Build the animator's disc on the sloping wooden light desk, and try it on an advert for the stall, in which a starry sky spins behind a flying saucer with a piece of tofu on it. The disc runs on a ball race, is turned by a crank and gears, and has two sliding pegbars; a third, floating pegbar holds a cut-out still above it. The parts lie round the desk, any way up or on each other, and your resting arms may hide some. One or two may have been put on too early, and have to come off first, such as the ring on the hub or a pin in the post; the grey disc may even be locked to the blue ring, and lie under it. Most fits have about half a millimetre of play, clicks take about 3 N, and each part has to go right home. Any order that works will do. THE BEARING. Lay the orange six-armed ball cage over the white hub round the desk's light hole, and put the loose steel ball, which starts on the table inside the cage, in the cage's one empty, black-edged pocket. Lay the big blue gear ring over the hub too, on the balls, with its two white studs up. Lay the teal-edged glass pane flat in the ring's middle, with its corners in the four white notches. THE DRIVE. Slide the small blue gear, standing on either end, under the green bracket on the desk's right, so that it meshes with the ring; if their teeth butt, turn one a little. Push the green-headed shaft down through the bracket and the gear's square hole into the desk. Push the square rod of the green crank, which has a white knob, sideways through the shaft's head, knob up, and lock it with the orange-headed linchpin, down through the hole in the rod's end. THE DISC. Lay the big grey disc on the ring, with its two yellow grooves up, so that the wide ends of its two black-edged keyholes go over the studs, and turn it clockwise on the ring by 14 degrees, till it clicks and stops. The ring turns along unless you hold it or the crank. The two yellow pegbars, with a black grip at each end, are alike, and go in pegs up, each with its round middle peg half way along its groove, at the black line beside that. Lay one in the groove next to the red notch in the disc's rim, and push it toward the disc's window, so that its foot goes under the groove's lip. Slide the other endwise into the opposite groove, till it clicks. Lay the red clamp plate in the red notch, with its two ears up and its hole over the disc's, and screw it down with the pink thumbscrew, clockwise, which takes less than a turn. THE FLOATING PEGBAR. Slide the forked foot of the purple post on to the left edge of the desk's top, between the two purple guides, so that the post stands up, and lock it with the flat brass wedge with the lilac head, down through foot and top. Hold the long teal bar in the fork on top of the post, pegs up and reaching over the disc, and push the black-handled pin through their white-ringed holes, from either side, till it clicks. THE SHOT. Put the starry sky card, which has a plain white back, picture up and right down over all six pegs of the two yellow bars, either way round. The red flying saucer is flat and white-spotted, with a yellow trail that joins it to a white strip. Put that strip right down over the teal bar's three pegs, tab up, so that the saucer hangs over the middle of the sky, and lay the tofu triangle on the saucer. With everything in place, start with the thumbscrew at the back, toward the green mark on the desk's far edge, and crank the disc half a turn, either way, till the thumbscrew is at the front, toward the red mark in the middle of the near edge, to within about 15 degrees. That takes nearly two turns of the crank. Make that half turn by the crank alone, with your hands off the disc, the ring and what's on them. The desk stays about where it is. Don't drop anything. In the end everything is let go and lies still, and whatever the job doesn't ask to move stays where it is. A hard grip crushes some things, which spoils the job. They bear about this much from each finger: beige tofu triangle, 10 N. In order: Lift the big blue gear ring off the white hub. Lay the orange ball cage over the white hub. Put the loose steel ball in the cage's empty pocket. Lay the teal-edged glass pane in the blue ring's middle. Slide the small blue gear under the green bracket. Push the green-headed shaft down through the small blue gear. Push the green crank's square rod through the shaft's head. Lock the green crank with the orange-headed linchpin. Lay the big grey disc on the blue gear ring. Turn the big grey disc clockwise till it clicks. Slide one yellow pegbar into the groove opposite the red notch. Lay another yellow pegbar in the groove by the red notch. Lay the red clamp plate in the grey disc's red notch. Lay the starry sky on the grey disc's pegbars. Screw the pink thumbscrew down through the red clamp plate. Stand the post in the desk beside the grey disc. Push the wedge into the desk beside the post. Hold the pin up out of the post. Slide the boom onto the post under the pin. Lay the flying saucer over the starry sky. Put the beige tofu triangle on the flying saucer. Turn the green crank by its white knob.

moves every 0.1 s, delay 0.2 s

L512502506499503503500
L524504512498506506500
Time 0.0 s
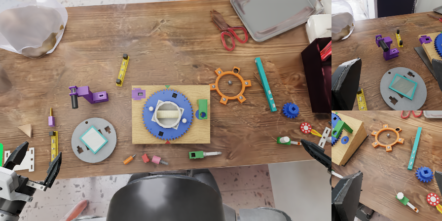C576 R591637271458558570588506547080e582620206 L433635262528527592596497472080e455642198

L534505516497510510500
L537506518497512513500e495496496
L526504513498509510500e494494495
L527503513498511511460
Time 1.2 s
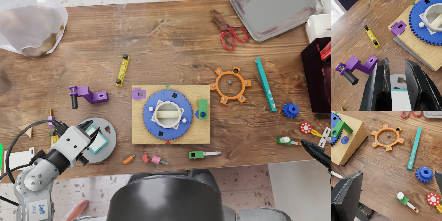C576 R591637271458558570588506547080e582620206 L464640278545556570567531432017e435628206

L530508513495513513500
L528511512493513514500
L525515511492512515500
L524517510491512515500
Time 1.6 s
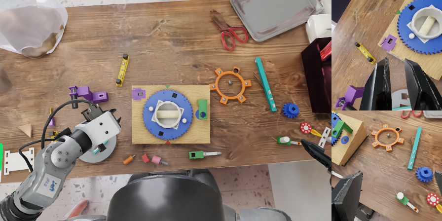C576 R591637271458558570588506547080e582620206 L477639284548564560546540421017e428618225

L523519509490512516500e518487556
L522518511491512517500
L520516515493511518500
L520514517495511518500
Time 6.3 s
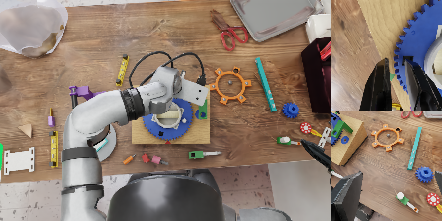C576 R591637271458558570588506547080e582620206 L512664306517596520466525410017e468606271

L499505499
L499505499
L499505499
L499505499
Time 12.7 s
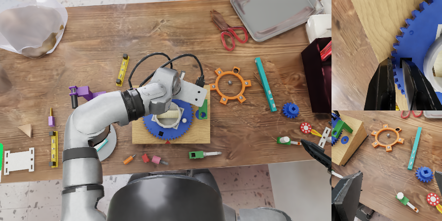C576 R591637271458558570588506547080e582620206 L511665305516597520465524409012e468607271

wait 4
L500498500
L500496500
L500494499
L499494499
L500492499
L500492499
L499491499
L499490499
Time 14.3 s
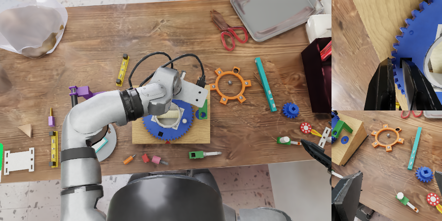C576 R591637271458558570588506547080e582620206 L511662304516597520464525410012e468605271

L499490499
L500492499
L501495499
L502496499
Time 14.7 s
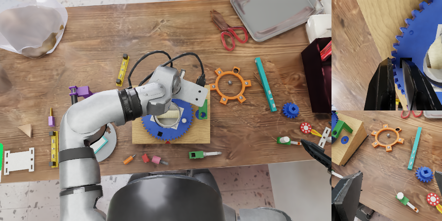C576 R591637271458558570588506547080e582620206 L510660305515597521465525410012e467604271

L502496499
L502496499
L503496498
L502497499
hold
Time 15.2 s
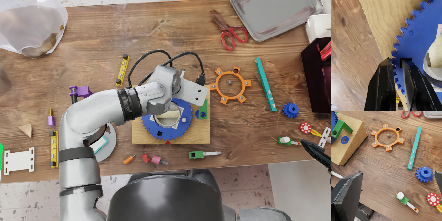C576 R591637271458558570588506547080e582620206 L510660305516597520465525410012e467604271

hold
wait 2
R495508507501499501500 L495491496501502499490
R489516514501498503500 L490483492501504498490
R484524520502495505500 L479481492502508497490
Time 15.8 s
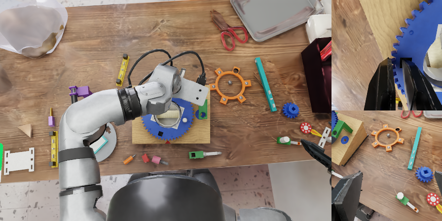C576 R591637271457557570588507548080e582621207 L510658304517597520465525410012e464602270

R482528521501494507500e500508512 L473483491503512497490
R482529522502494507500e500507513 L470485492503514497490
R480528522502494507461 L471487490504516498490
R479526524503494506461 L470489488504516499490
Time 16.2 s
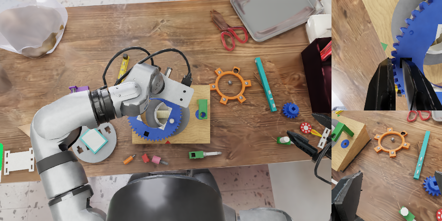C576 R586646279451553569585511552080e581625212 L499651302522595521459529414012e453598266

R480528522501495505475 L468491486503516500490
R482530521500497500494 L469494482501516500490
R482532521499498497500 L469496479500516501490
R482531521500498495500 L469498478500515501490
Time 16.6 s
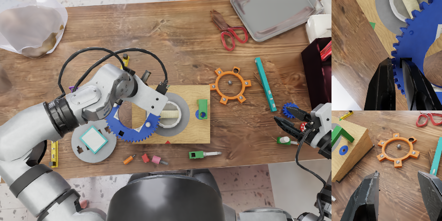C576 R579655288444547568581514557042e580629218 L487646299527594522446533423012e440596257

R483530521500499493500 L470499476500514502490e480503472
R483529519501500491500 L471501475499514502490
R484526518501500491500 L474499477499513502490
R489516512501500493500 L485499485500509501490
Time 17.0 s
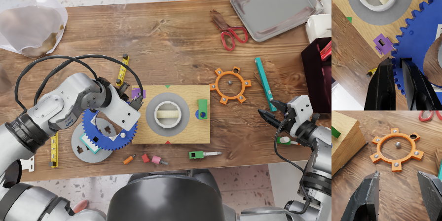C576 R573665295448551568582509556042e577633223 L475645290528594517434532432012e432595247

R491514510501499495500 L487503487499506501490
R491513509501499496500 L486506487498505501490
R490514510502499496500 L485506486498505501490
R491511508502499497500 L487506488498504500490
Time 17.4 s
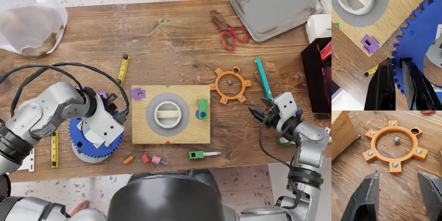C576 R570672299452554569583503556042e574636226 L469644285528595515427531439012e429594241

R492508507501499498500 L490506491498503500490
R493506507 L492507493497502500490
R493505506 L493507494
R493505505 L492507494
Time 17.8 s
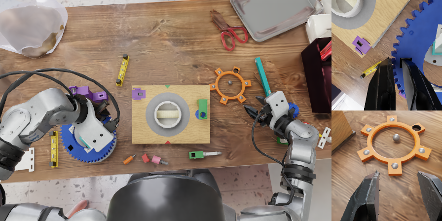C576 R569675300454555569583500555042e572637227 L466645283528595513424531443012e428594237

R493504504 L493507494
R493503505 L494507495
R493503505 L494507495
R493503505 L493507495498500500490
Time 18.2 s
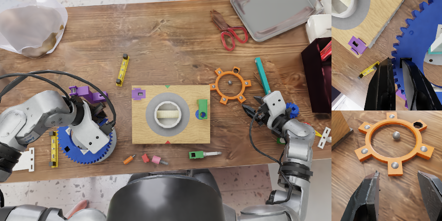C576 R568678301454556569583501555042e572638229 L464646282528595513423530443012e428594236

R494501504 L495506496
R494499503 L497505497
R494498503 L498505497
R494498503 L498505497
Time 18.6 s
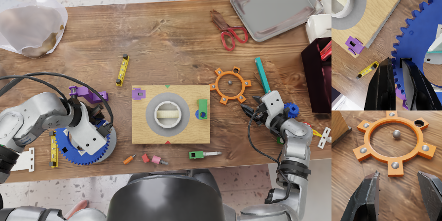C576 R568679302454556569584501555042e571638229 L462646281528595513423530444012e428594235

R494498503 L498505497
R495498503 L498505497
R497498502 L499503498
R499499501 L499502499
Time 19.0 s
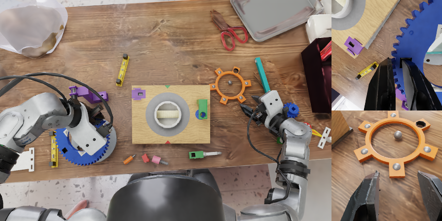C576 R567679302453555569583500556042e571638230 L462647281528595512423530443012e428594235

hold
hold
hold
hold
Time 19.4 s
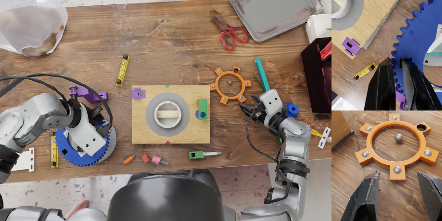C576 R567678302453555569583500556042e571638230 L462647280528595511424529443012e428594235

R499505502
R498509504500500499500
R498511504
R498511502
R499508501
R499506501
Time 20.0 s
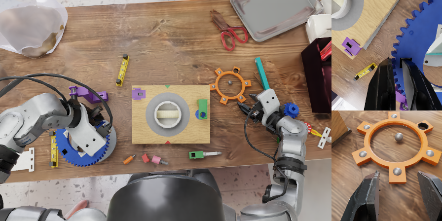C576 R566681304453555569583499556042e570639232 L462647280528595511424529443012e428594235

R498506502
R498507502
R498507502
R498506501
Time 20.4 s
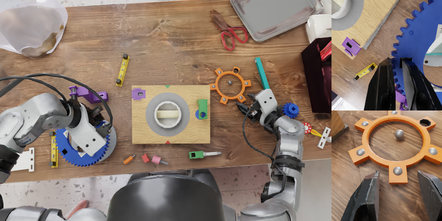C576 R565683305453555569583499556042e569639233 L462647280528595511423529443012e428594235

R498504500
R499502500
hold
hold
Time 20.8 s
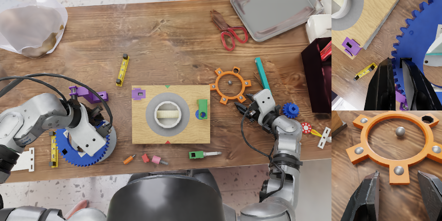C576 R565684305453555569583499556042e569639234 L462647280528595511424529443012e428594235

R499500500500500500460
R499500500500500500460
R500500500501500500474
R500500500500500500480
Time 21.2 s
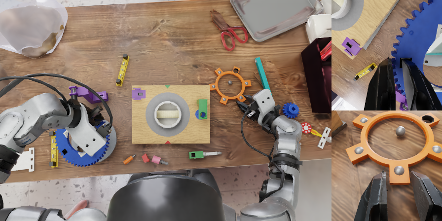C576 R565684305454555569583499556021e569639235 L462647280528595511424529443012e428594235

R500500500500500500480
R500500500500500500480
hold
hold
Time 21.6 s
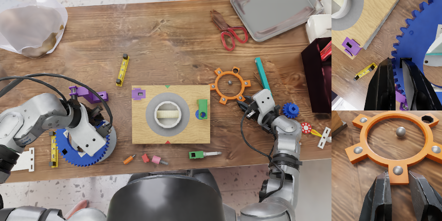C576 R565684305453555569583499556021e569639234 L462647280528595511424529443012e428594235

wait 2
R503488501
R507477502
R508456502
R507441503502499501490
R491437496504496501490
R478439490506493501490
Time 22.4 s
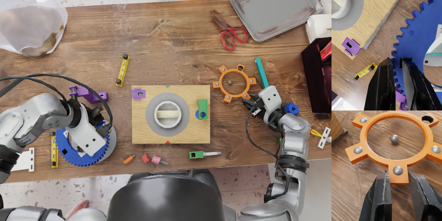C576 R568673305454557568582497557021e572637231 L462647280528595511424529443012e428594235

R468453484506492501490
R467464484507492501490
R467473484507492501490
R479482490505495501490
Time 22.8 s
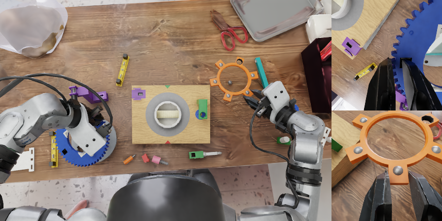C576 R559658300448553566576495564021e575635225 L462647280528595511424529443012e428594235

R478487489505495500490
R473491486505495500490
R464492481506492499490
R474494487504494499490
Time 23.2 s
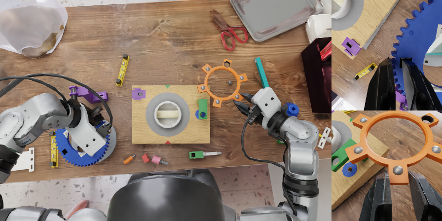C576 R550653295443550566572491569021e574636221 L462647280528595511424529443012e428594235

R475498488504494499490
R472502486504494499490
R465503482505492499490
R475501488505494499490
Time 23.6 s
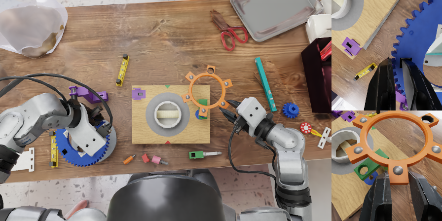C576 R539652290438547563566487574021e572637217 L462647280528595511424529443012e428594235

R474504488505494499490
R471509486505494499490
R465512483505492499490
R474508488504494499490
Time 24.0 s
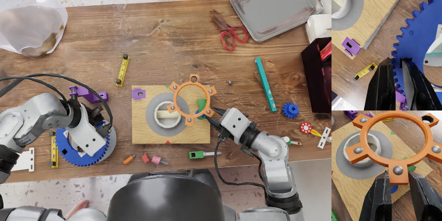C576 R530654285434545560560483578021e570638214 L462647280528595511424529443012e428594235

R479511492503495500490
R483515494503497500490
R484518493502497500490
R486516494502497500490
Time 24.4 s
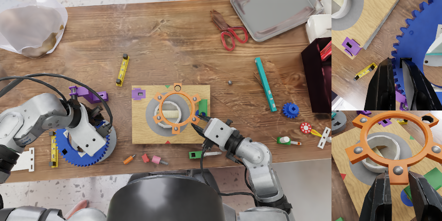C576 R522658282431543558555479581021e567639212 L462647280528595511424529443012e428594235

R488512495501497500490
R491508496
R494507498
R496506500
